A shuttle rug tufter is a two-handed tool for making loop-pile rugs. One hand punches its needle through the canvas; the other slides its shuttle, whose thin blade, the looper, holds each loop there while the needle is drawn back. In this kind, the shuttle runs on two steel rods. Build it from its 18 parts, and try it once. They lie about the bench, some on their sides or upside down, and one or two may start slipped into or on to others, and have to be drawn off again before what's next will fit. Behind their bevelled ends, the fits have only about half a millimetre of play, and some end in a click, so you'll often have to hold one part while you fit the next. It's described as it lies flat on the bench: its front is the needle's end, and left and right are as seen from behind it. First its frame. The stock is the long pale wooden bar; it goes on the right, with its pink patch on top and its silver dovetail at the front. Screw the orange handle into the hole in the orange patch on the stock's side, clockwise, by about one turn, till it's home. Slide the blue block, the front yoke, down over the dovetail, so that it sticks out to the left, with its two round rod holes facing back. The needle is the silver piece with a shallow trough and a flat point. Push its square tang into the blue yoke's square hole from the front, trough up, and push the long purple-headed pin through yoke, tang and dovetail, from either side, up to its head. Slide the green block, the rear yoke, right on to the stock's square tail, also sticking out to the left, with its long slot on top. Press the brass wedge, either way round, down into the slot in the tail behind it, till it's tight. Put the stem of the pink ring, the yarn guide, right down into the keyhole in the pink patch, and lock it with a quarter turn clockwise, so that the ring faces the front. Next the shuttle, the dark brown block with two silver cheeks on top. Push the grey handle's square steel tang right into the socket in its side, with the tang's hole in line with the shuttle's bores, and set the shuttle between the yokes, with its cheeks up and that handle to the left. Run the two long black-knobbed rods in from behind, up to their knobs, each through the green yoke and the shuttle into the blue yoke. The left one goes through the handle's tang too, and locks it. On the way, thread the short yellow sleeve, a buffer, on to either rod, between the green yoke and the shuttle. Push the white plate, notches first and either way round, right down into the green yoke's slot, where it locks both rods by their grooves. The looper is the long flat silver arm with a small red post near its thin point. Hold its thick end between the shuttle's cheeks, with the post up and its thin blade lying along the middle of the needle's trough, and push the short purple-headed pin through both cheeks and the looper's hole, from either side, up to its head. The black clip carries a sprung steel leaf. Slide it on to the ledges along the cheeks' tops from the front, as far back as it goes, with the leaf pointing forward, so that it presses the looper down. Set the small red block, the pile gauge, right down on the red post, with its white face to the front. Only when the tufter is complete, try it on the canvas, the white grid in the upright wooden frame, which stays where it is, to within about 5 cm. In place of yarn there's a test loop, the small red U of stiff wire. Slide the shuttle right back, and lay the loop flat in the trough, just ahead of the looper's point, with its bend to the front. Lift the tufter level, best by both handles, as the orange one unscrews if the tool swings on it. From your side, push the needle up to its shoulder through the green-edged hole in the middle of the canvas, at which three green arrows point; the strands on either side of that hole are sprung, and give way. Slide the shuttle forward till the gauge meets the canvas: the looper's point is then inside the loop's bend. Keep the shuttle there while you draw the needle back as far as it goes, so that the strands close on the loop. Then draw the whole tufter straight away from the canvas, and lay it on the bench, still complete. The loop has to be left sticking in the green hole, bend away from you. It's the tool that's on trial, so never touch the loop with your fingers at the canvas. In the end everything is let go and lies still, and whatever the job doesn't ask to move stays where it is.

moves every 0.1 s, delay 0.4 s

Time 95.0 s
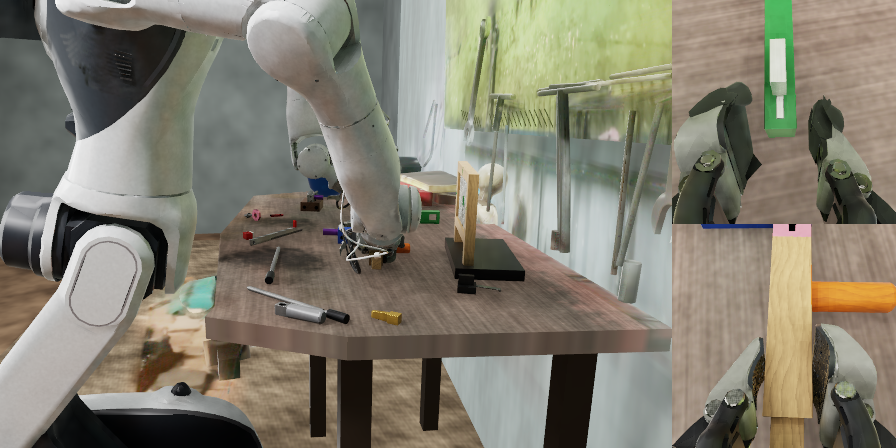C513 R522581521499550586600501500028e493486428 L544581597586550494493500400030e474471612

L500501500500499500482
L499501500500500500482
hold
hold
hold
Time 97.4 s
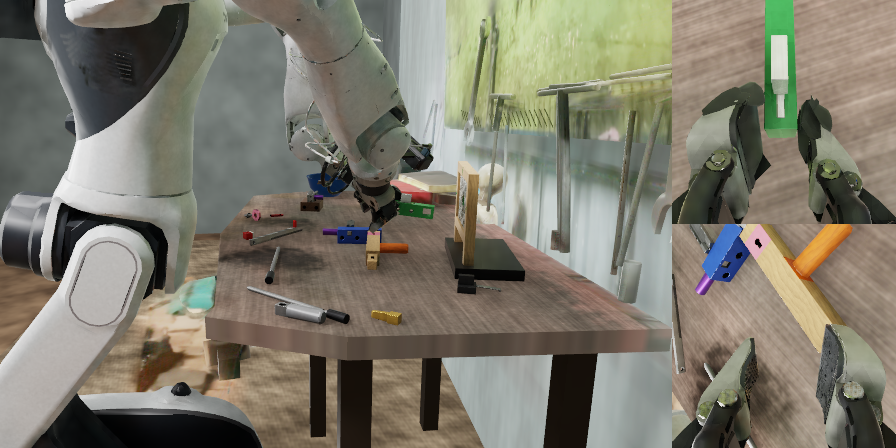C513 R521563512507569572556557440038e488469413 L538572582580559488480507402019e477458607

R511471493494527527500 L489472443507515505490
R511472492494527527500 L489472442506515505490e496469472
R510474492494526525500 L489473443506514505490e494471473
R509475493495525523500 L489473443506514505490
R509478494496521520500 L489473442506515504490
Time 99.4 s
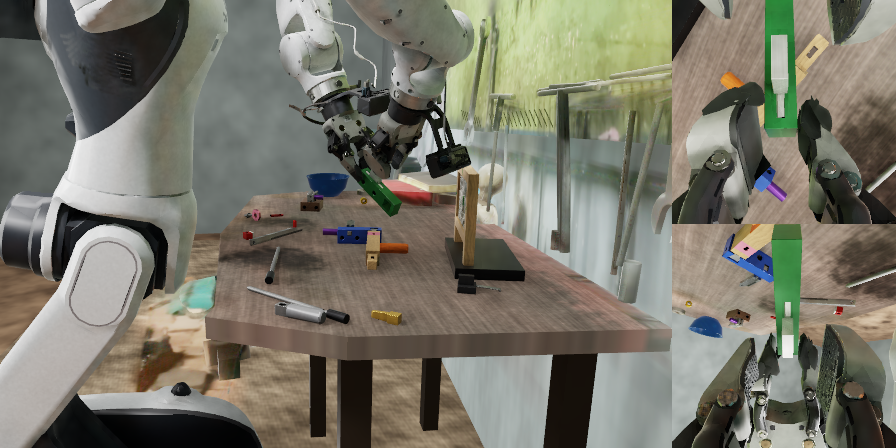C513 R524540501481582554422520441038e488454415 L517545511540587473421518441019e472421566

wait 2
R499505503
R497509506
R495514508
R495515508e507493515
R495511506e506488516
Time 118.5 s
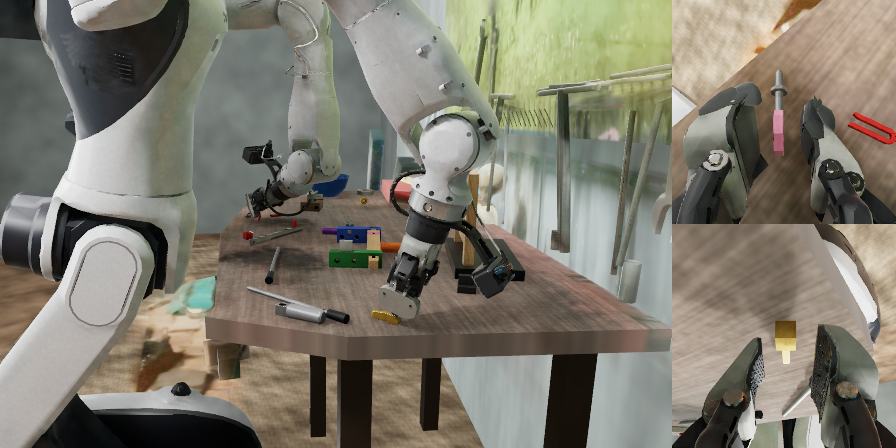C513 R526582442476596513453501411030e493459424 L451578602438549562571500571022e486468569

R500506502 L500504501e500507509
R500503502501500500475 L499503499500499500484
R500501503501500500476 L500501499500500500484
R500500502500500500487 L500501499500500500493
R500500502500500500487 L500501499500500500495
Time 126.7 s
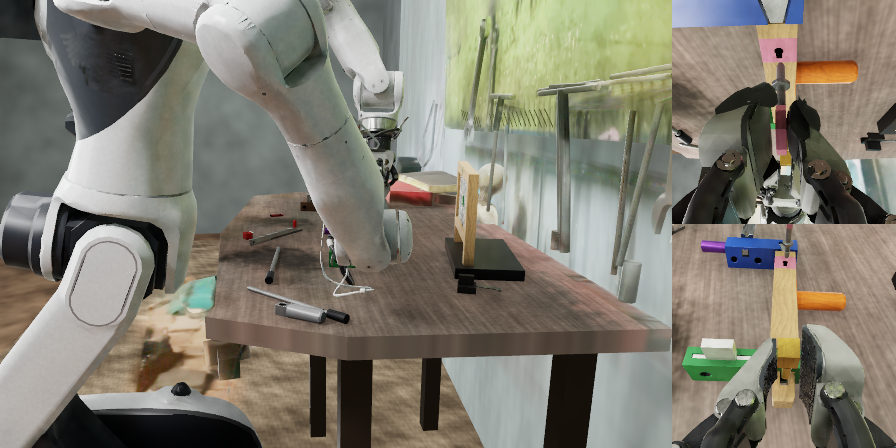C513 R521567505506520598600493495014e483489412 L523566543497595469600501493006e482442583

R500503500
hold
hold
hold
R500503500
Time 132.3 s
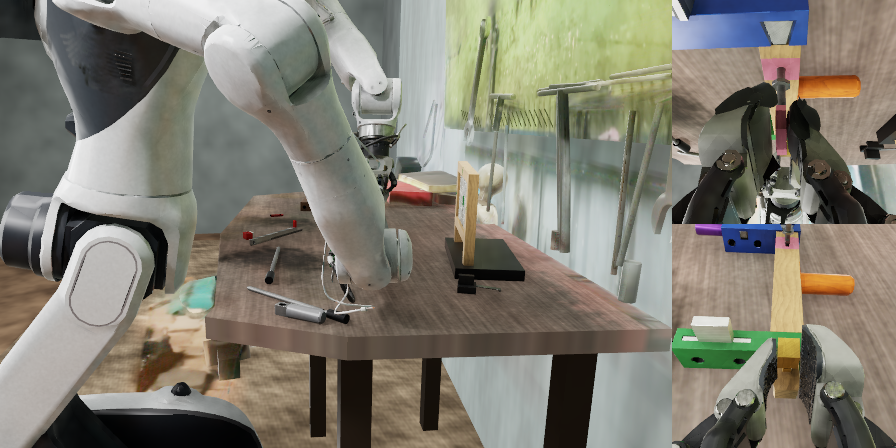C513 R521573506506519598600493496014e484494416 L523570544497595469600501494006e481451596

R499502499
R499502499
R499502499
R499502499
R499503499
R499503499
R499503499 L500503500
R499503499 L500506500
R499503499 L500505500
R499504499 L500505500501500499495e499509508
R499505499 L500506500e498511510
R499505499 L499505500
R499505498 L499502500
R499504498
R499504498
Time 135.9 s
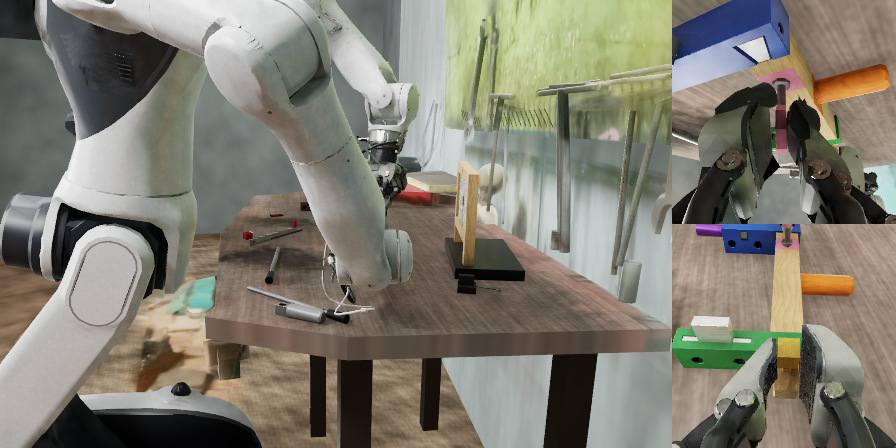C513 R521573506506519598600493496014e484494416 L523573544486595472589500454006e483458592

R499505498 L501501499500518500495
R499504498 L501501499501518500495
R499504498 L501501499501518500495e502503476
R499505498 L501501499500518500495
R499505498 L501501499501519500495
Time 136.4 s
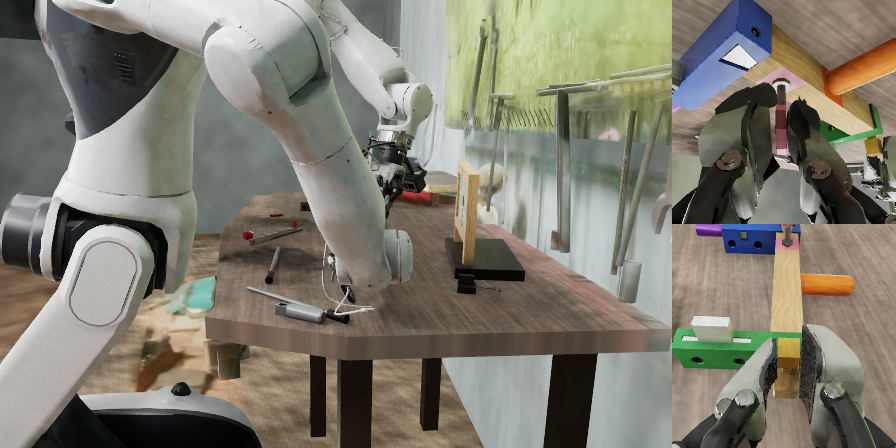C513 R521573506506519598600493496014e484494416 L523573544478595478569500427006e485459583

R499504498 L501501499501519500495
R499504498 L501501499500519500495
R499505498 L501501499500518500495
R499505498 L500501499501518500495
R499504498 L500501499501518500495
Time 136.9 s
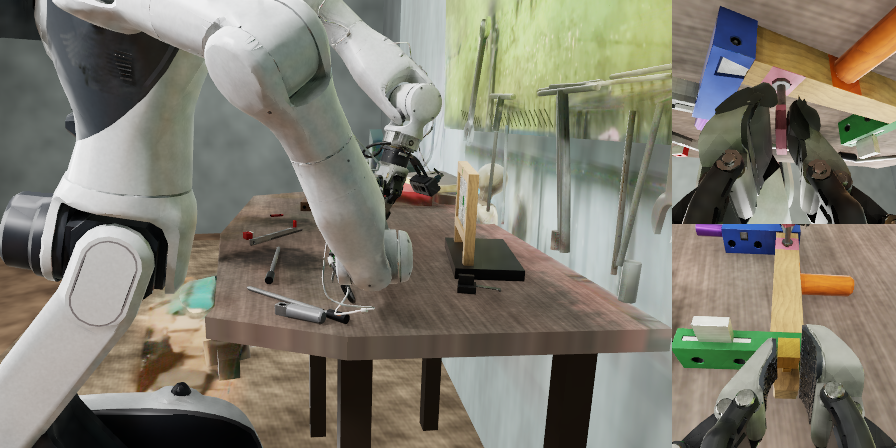C513 R521573506506519598600493496014e484494416 L524573543471595487541500409006e486461573

R499504498 L500501499500518500495
R499505498 L501501499500518500495
R499505498 L501501498501519500495
R499504498 L501501498501511499495e500504498
R499504498 Le500501504
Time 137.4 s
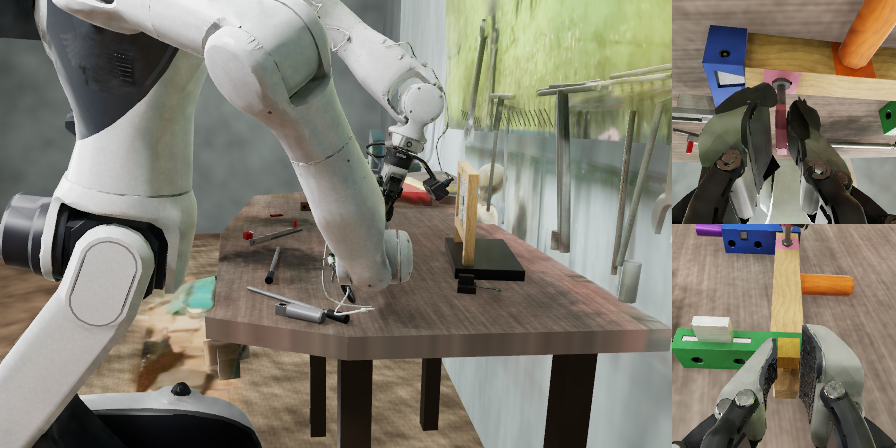C513 R521573506506519598600493496014e484494416 L524573543468595497508500400006e486464567

R499505498
R499505498
R499504498
R499504498
R499505498
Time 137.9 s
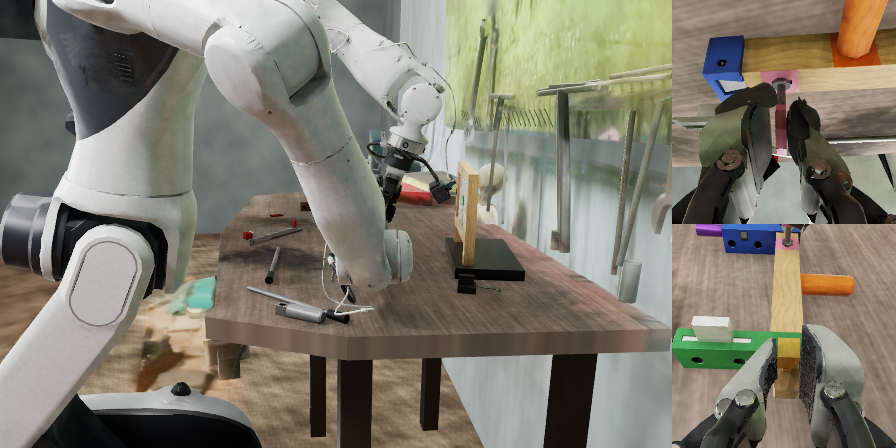C513 R521573506506519598600493496014e484494416 L524573543468595504488500401006e486466564

R499505498
R499504498
R499504498
R499505498
R499505498
R499504498
R499502499499500500514 L500500500500500500514
R500500500500500500510 L500500500500500500510
R500500500500500500507 L500500500500500500507
R500498500
R500485500 L488481502
R499473501 L476463503
R490472504493500502505 L485466501499487501500
R479479508485501504505 L497480497498474503500
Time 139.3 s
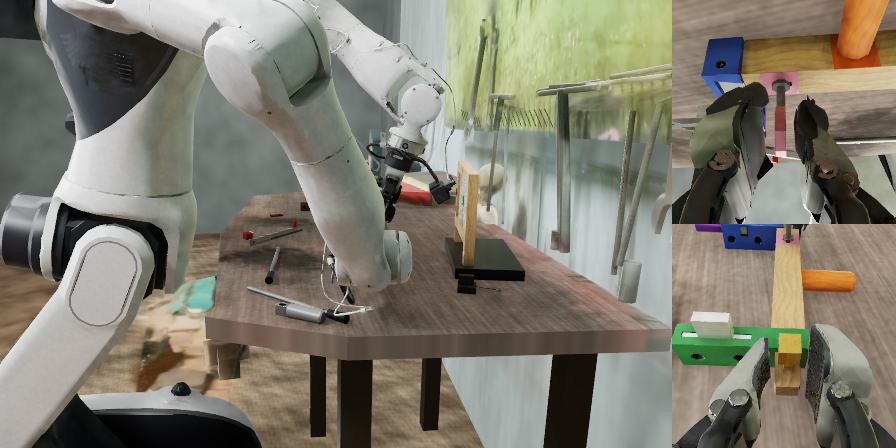C513 R521574506506519598600493496023e484493415 L523573542468595504488500401015e485464565

R475485510484500504510 L503490497497467504507e500500529
R477491511486500504508 L504492495496465503507e499501533
R482499508489500503505 L503494494496463504515
R485502507491500502500 L502496495496462505512
R493502503495500501500 L503499495496462504518
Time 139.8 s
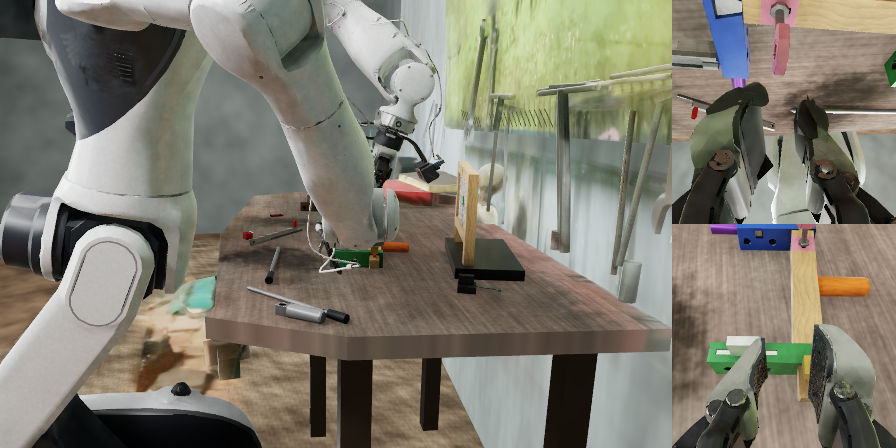C513 R515567508505535593600496496028e483483408 L518562542466594494514499401016e485452573

R496497503 L501501495496462504512
R500498501 L500509494496463505516
R500498501 L500517496496464505511e495504518
R499498501 L500528497497468504507e498509509
R500498501 L499536501499472504500
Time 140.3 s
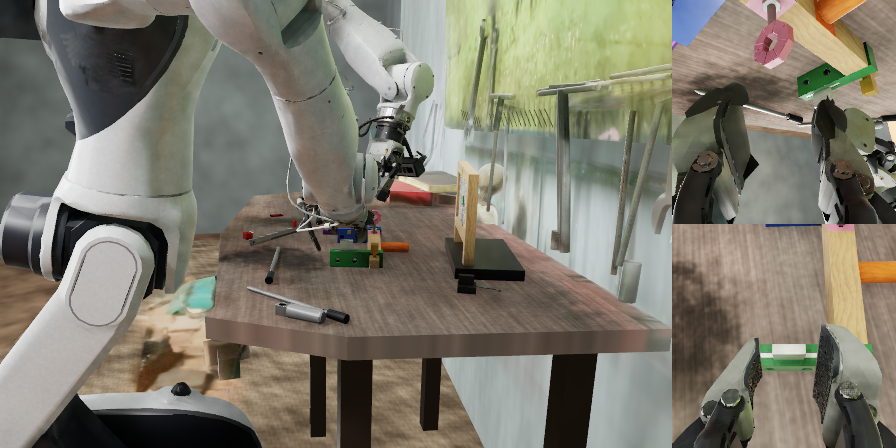C513 R508568510504551586600499496033e483477407 L521560539475591467574496433038e483453589

R500498501 L498534500498479503500
L497529500499486502500
L499516500499493501500
L499505500
L502499500
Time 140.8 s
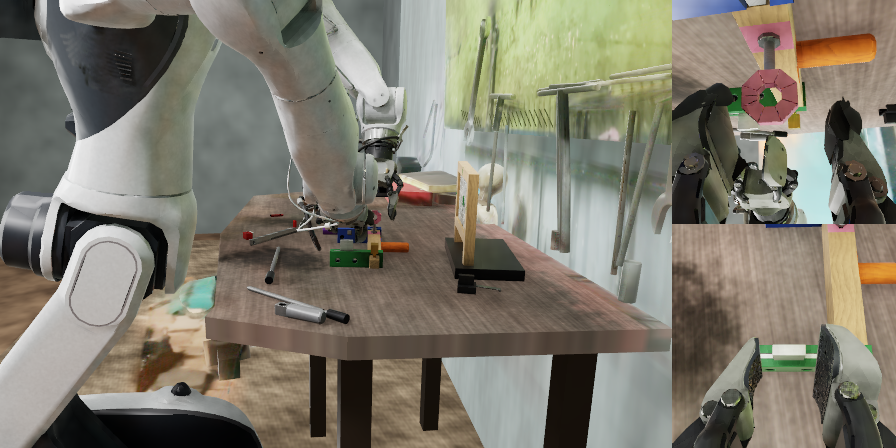C513 R508568510504551586600499496033e483477407 L523572537494587451599499486051e481457598

L502499500
L502499500
L502499500
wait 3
R500505500 L501505500500500500495
R500510501 L501510500501500500495
R501510499 L499509500
R501509499 L498508500500500501493
R501508499 L499509500500500501494
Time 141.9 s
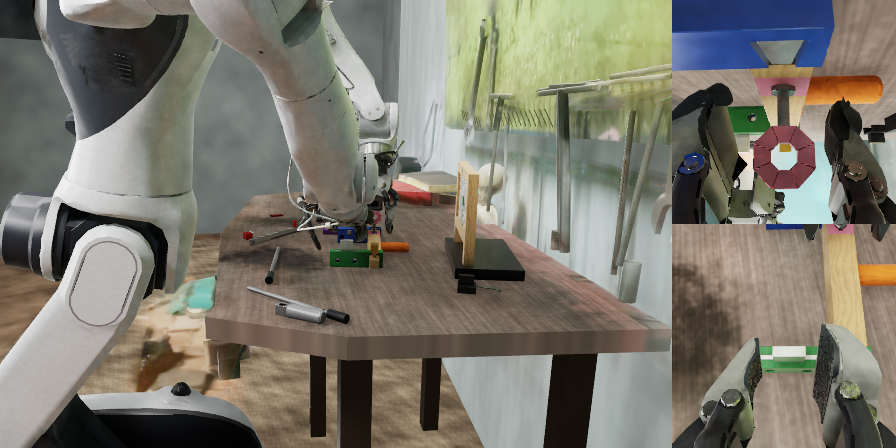C513 R508568511504550586600499496033e483477407 L522577537498587450600500495051e481462598

R501509500 L497510500
R501509500 L497509499e499510503
R501506499 L498506500e498509504
R501506499 L499506499500500500493
R502507499 L499507500500500500493
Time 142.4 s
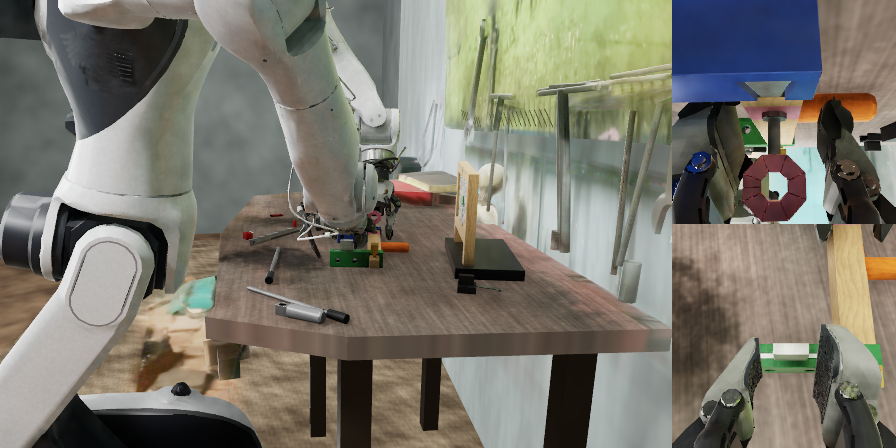C513 R508572511503550587600500496033e484479409 L523581537498587450600500496042e482465598

R501506499 L498506500
R501503499501500500467 L498503499500500500464
R501501500501500500467 L499502499501501500465
R500502500500500500478 L499501499501501500473
R500502500499500500478 L499501499500500500473
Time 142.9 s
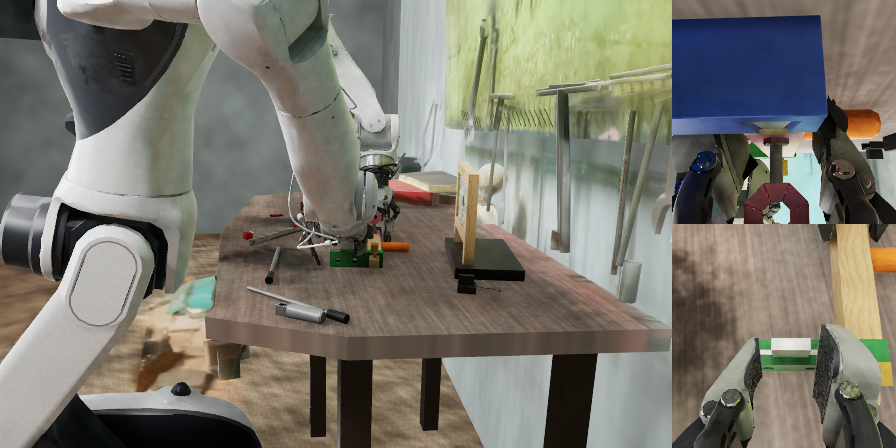C513 R508575511503550586600500496033e484481410 L523584537498587450600500496036e481468598

R500502500499500500478 L498501499500500500473
R500502499 L498501500
R500502499
R500502499
R500502499
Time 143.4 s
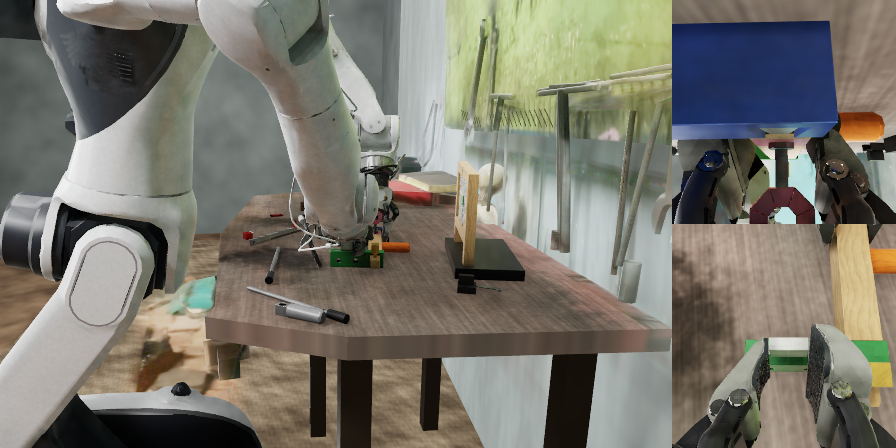C513 R508575511504549587600500496023e484482410 L523584537498587450600500495028e481469598

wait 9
R500499500
R500497500
R500494500
R500491500
R500486500
R501482501
R501481502 L500502502
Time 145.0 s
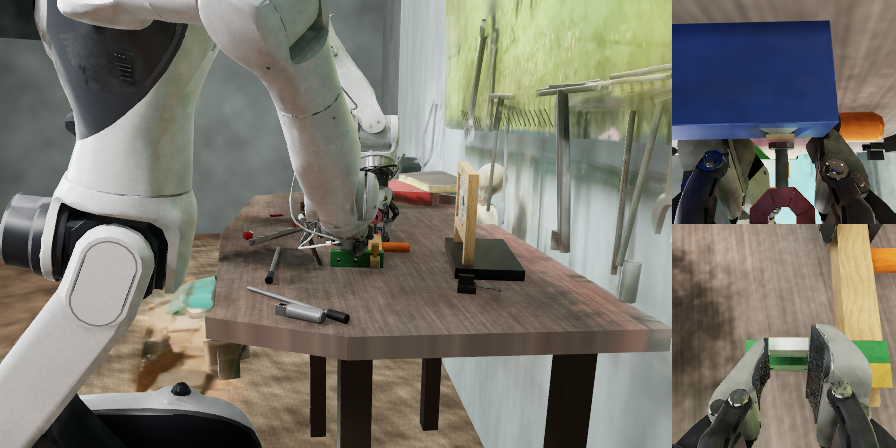C513 R508574511504550586600499496023e484481410 L523584537498587450600500495028e481469598

R501482503 L500503504
R500487503 L500504505
R500491503 L499505506
R500494503 L499505506
R500495503 L499505506
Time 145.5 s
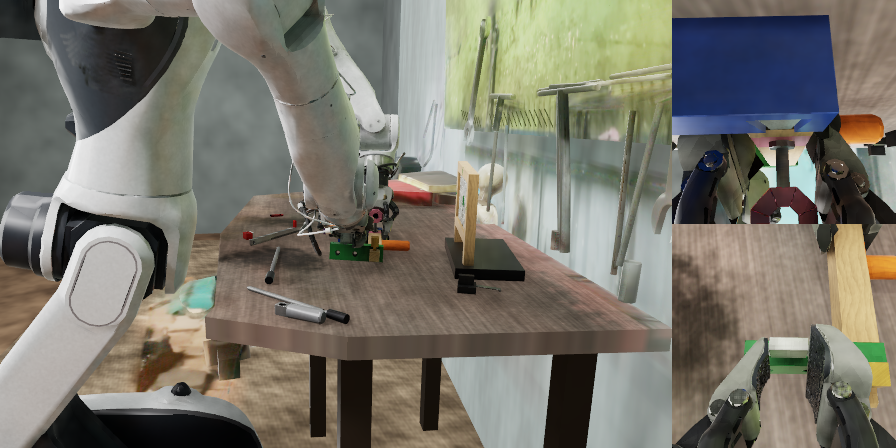C513 R508570510504552586600500496023e483478408 L523583535498586449600500495028e481469598

R500496502 L499505506
R500497501 L499504505
R500498501 L499503504
L500503503
L500503503
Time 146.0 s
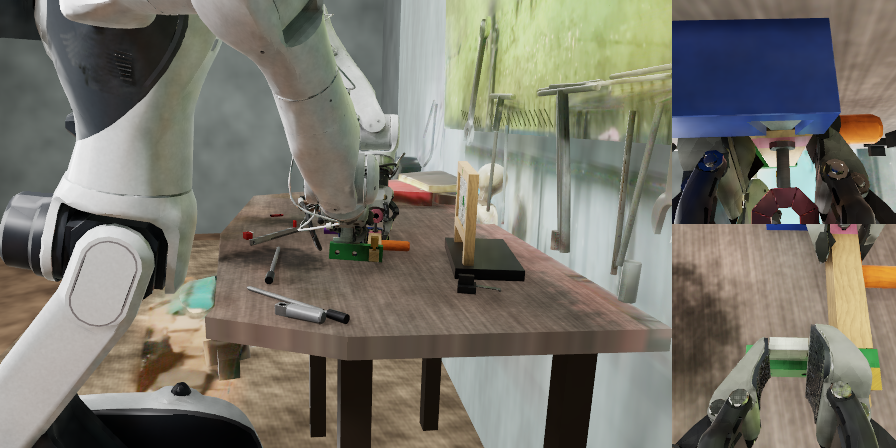C513 R508568510504550586600499496023e483477407 L523584536498586449600500495028e481469598

L500503503
L500502503
L500502503
L499502503
L499502503
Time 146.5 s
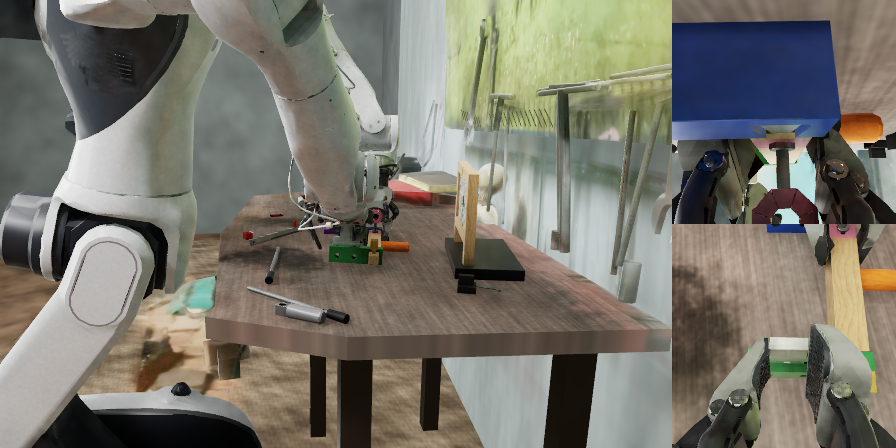C513 R508568511504550586600500496023e483477407 L523584536498586450600500495028e482469598

L499501502
hold
hold
hold
hold
R503497498497499495490 L500500500500500500514
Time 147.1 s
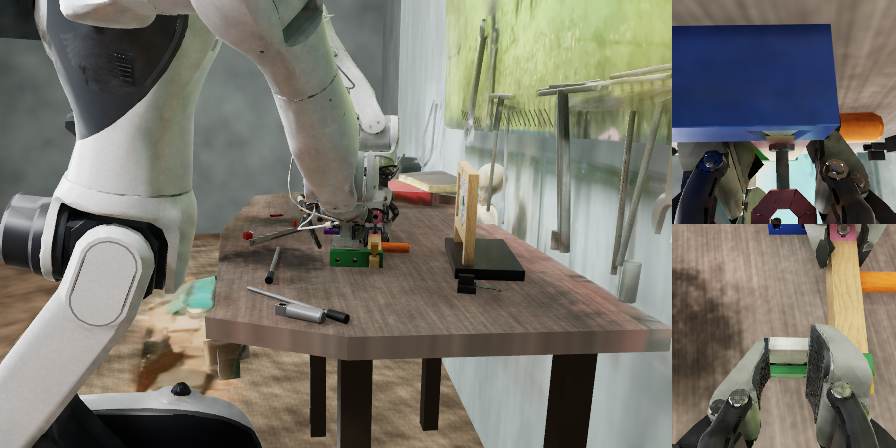C513 R508567511503550587600500496023e483477407 L523584537498587450600500495028e481469598

R506493496495497490490 L500500500500500500512
R508485495491494483490 L501500500500500500510
R511483493487492478490 L502498498
R513480494485489474490 L502478498
R515482493482488473490 L502458498
R515487493480486473490 L493447494500503494500
R515490494480484473490 L481447489501507488500e485457526
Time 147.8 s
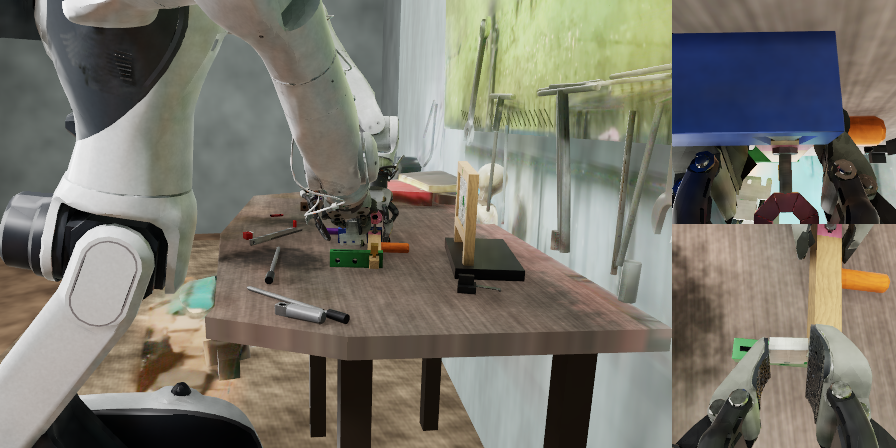C513 R511564509508558581598481503023e482472406 L522585537497587451600500495038e481468599

R515495493478483475490 L470453487501510486500e481460525
R514498492477482477490 L469456487501511484500
R514499493476481479490e512479524 L469469498504514480500
R515500492475481480490e512481527 L471479507506517476500
R515502493474479482490 L474491524508517476512
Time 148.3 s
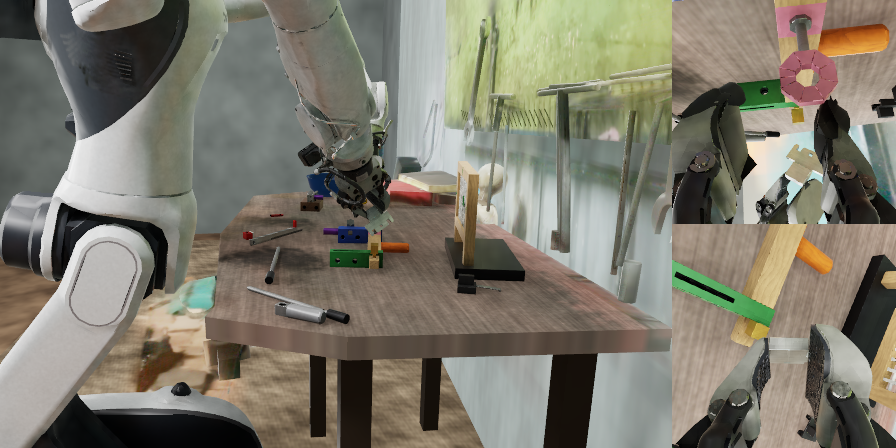C513 R519558504524575561575445538023e484459409 L517566536504588453599490489038e477453606

R515506492473479483490 L479496536509516477512
R517516491473479485490 L485500548509513480514
R515524492473479487490 L488500553508511483508
R514533492474481490490 L490500558508509486509
R511539493476483493490 L491500559508508487506
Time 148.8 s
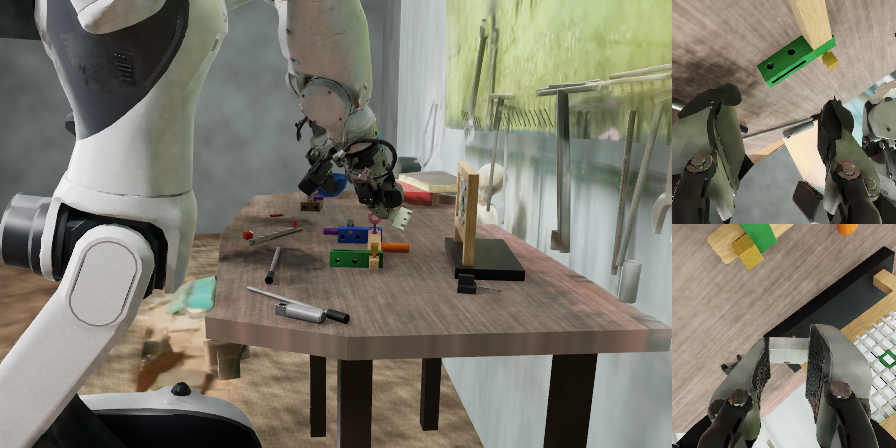C513 R527559500536586535533453582023e490449423 L505554540528586457580455461046e467439615

R508539494482487495490 L492499559508506488508
R505538495486490497490 L491500560508505489505
R503530495491494498490 L491500559508505489507
R501524498495497499490 L491500560508505490505e473493511
R501513498497498500490 L491500561509505490507e476494509
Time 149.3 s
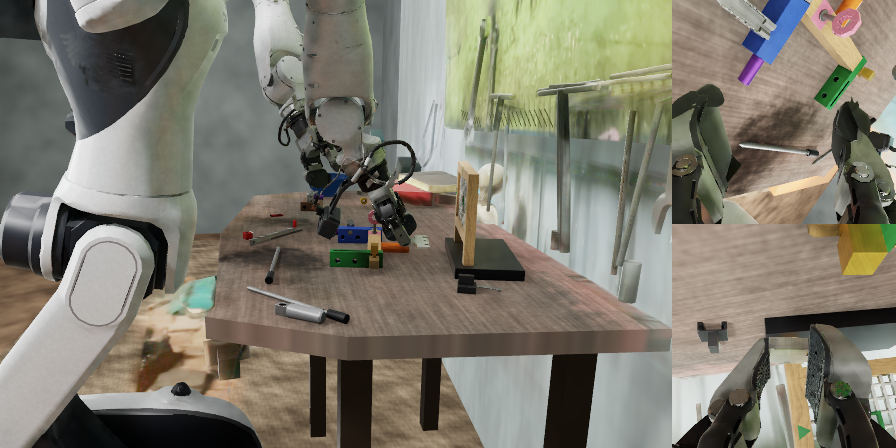C513 R535573496546588510497490599023e497450446 L500554566544581462554442439061e454433625

R500505499 L491500561509504490505
L490500561509504490507
L489500561509505490505
L489500562511505490507
L489500562512505489505
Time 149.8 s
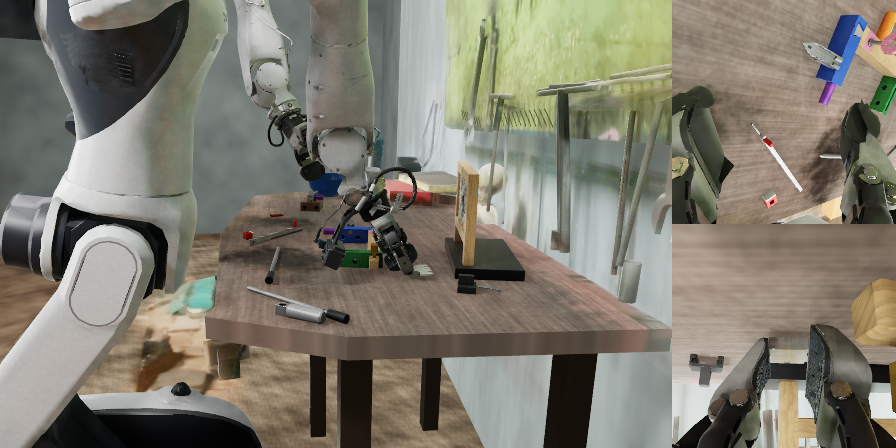C513 R536584495547588504489502599023e499459455 L495554594556576467534443425071e441430630

L491500559514506487510
L492501558516507486508
L495504546519507485507
L497508536520507484500
L499518515517506487500
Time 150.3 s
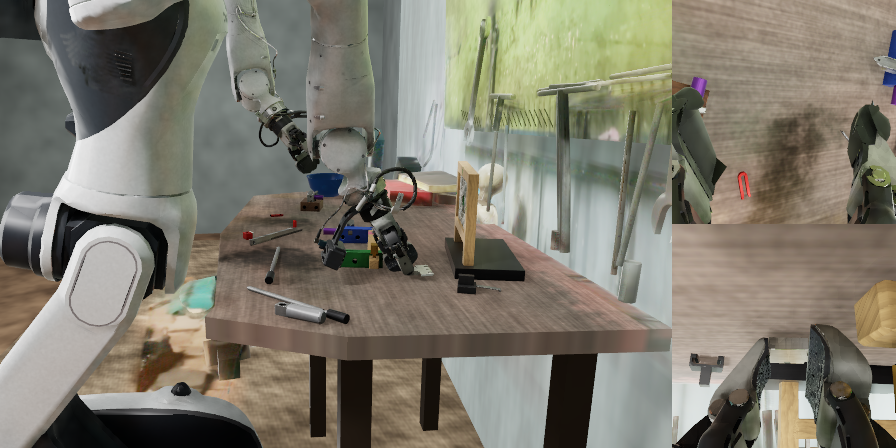C513 R536584495547588504488502599023e499459455 L489553623567569473513453413081e435432634

L501526504516504489500
L504532492512504490500
L503537489509503492500
L503532491507501494500
L503524495505499495500
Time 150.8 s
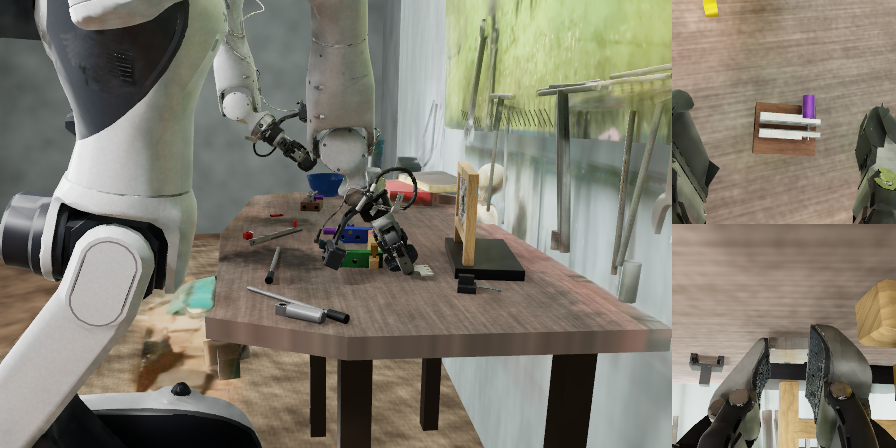C513 R536584495547588503488503599023e499459455 L487559640580558484492484402089e425444641

L504511499503499497500
L504502502
L504498503
L502499502
L501499502
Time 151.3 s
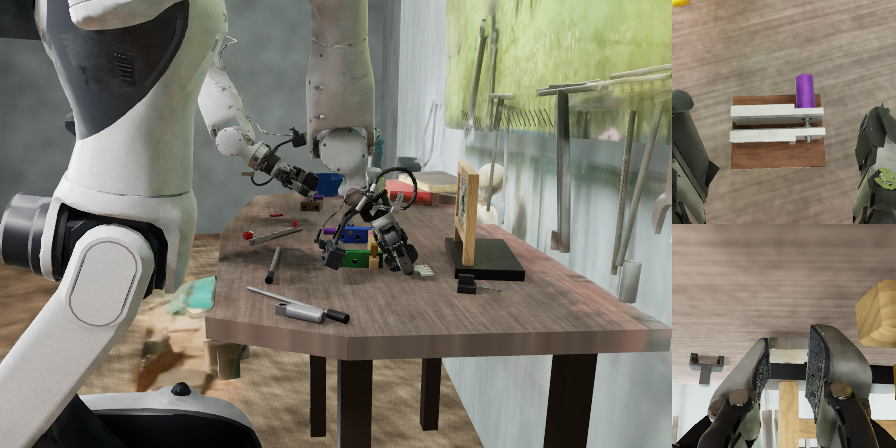C513 R536584495547588503488503599023e499459455 L487574634585551487486499401089e406466644

L501499501
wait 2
R500501500500500498490
R499502500501500496490
R497504499501501496490
R497505499501501496490
R498503499
R497502499
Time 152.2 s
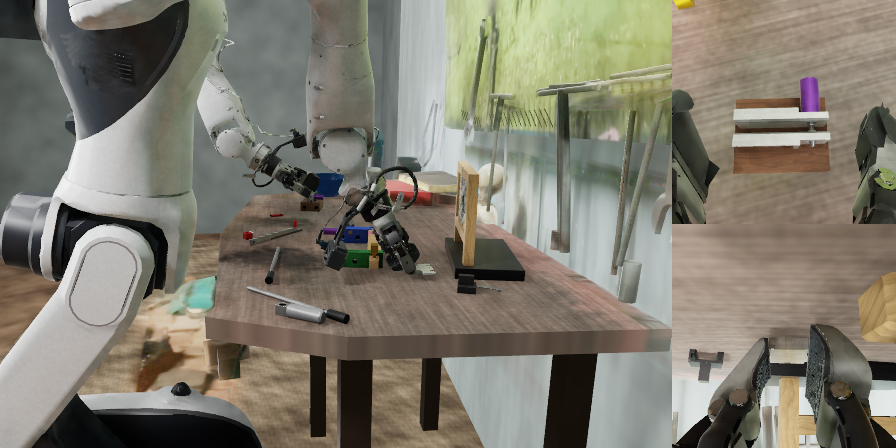C513 R537584495550587504488503599023e499459455 L488574635586550488486500401089e404468644

R498502499
R498502499
R498502499
R498501499
R498501499
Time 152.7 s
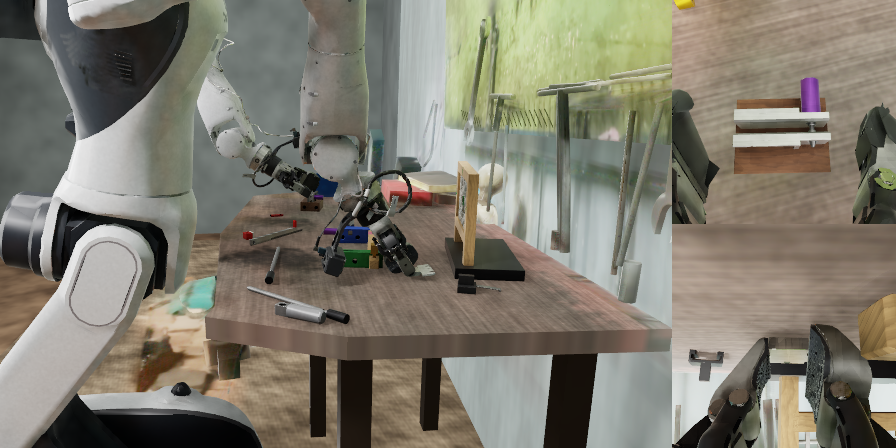C513 R537585495554584504489502599023e499461455 L488574635586550488486500401089e403469644

R498502499
R498502499
R498501499
R498501499
R498501499
R498501500
R498501500 L501505500500500500495
R498501500 L501510500500500499495
R498501500 L501508501
R498501500 L500507502499499500493
R498501500 L500508501500499500494
R498501500 L499509500
R498501500 L499508500
R498501500 L500506500
R498501500 L500506500499500501494
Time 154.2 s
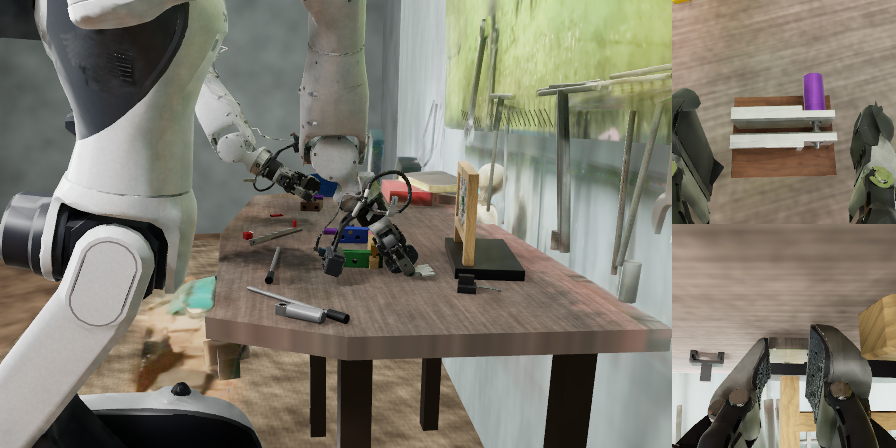C513 R537585495554584504489502599023e499461455 L489577635586550488486500401082e399474643

R498501500 L499507499499500501494
R498501500 L499506500
R498501500 L499504499500500500460
R498501500 L499502499500500500460
R498501500 L499502499500500500460
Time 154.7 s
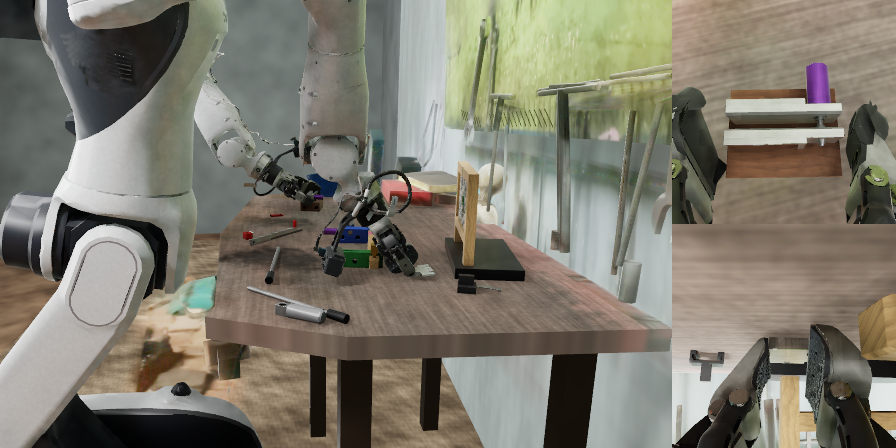C513 R537585495554584504489502599023e499461455 L489580635586550489487500401076e397478641

R498501500 L499502499500500500460
R498501500 L498502499500500500460
R498501500 L498502500
R498501500 L498502500
R498501500 L498502500
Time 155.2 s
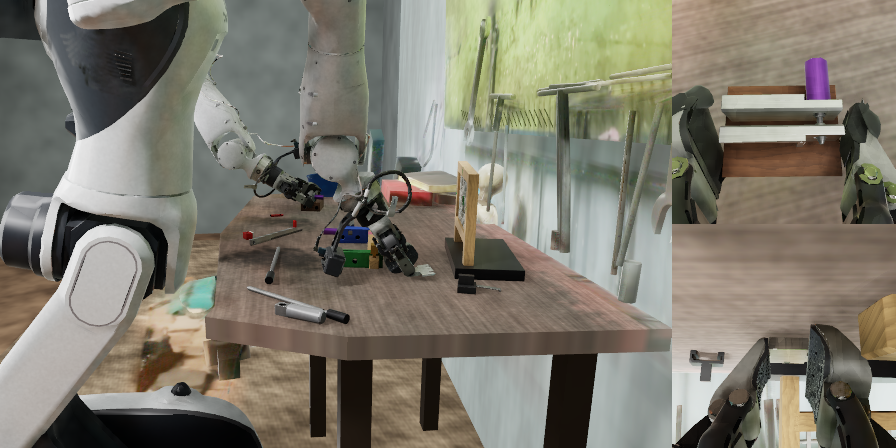C513 R537585495554584504489502599023e499461455 L489581635586549489487500401070e397479641

R498501500 L498502500
R498501500 L498501500
R498501500 L498501500
R498501500 L498502500
R498501500 L499502499
R498501500
R498501500
R498501500
R498501500
R498501500
R499501500500500500514 L499489500
R500500500500500500514 L499478500
R500500500500500500512 L503478498
L504489496
L503496498
R499493501 L505495499
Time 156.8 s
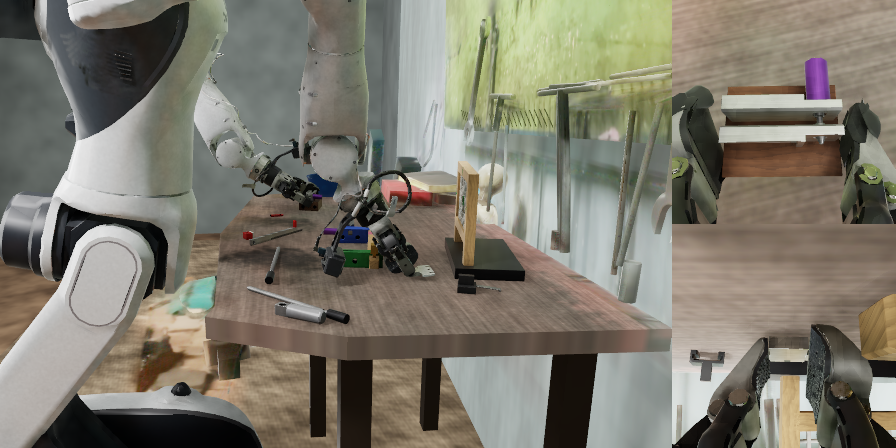C513 R537585495554584504489502599028e499461455 L488579636586550490488500401070e398477641

R499486501 L505495499
R503482502 L505495499
R505483503 L504496500
R504486503 L503497500
R503488502 L502498500
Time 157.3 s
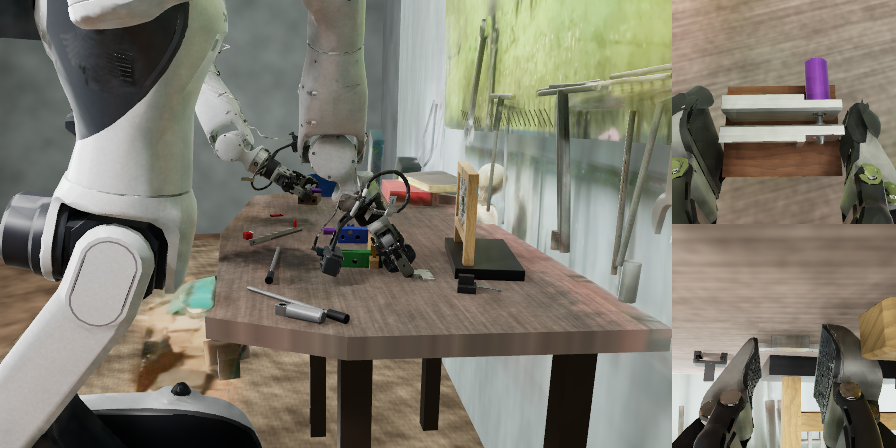C513 R535584494553585504489502599035e499460455 L487576635585551489487500401070e401471643

R504489502
R504490502
R504489503
R503490503
R503493502
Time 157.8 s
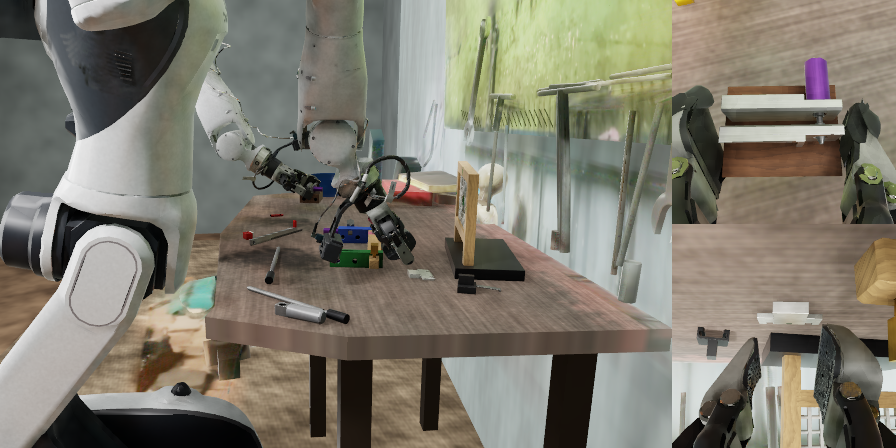C513 R535578494553585504489502599035e499455453 L488575635586550489487500401070e401471643

R503495502
R503496502
R503497502
R503497502
R503497502
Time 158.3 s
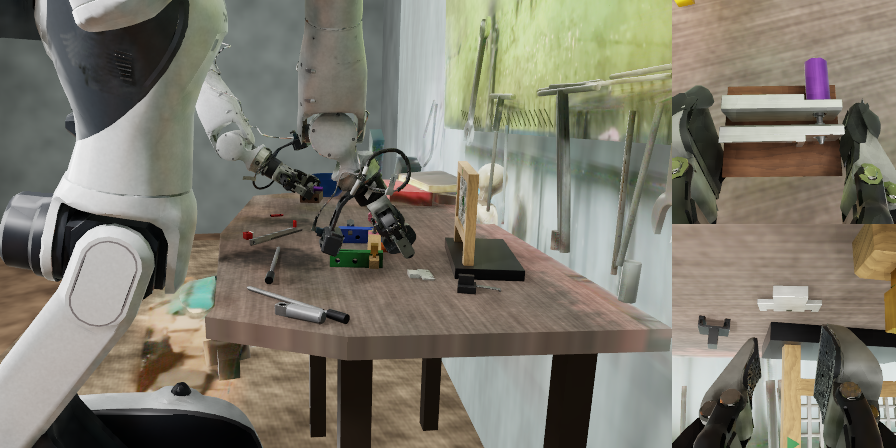C513 R535576495553585504489502599035e498453453 L489575635586550489487500401070e401471643

R503497502
R502498501
R502499501
hold
hold
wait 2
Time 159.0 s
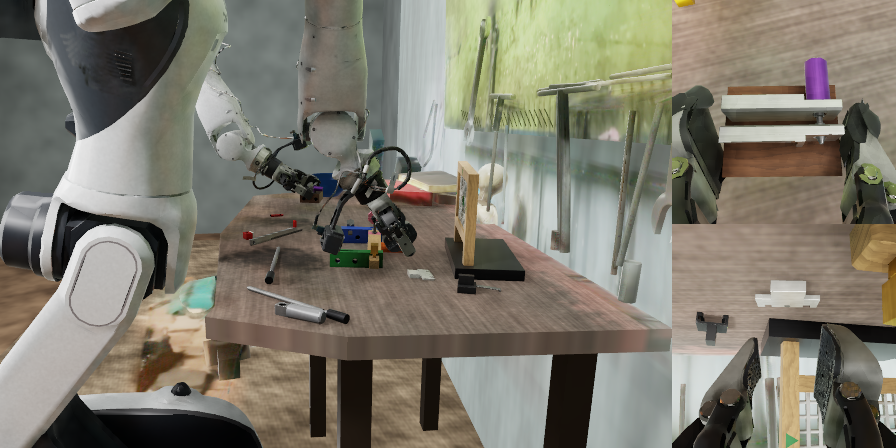C513 R536575495554584504489502599035e498453453 L489575635586550489487500401070e402470643

R499495512501495500500 L504478497
R498490524503490500500 L508455493
R495482538504484499500 L509448485501503502490
R492478545504480499500 L503452486501503504490
R487474549503476499496 L507469475504512500490
R484472548502475498500 L512487461507521497490
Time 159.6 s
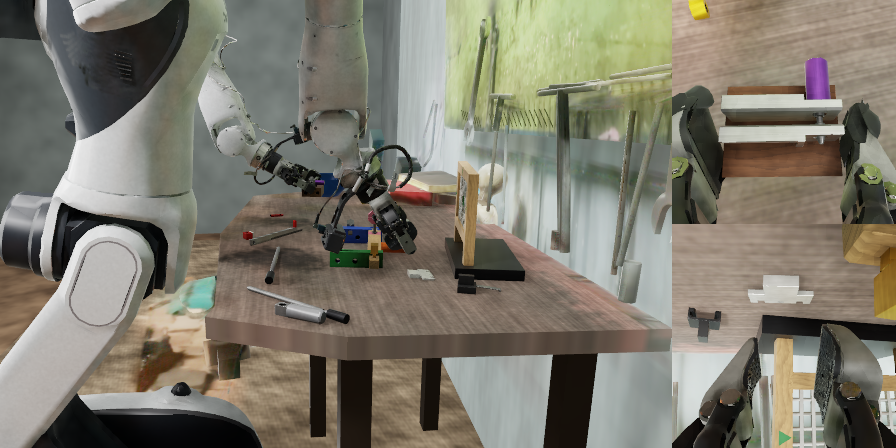C513 R536574498554584507485501599035e498451454 L491568636587548491490500401070e409464644

R479471545500473497494 L513497453507524496490
R475470542498471497500 L516496449508526496490
R470467535494469495500 L517497447509528495490
R468464531492467493500 L518496445509529495490
R468465523490468493500 L517497446509529495490
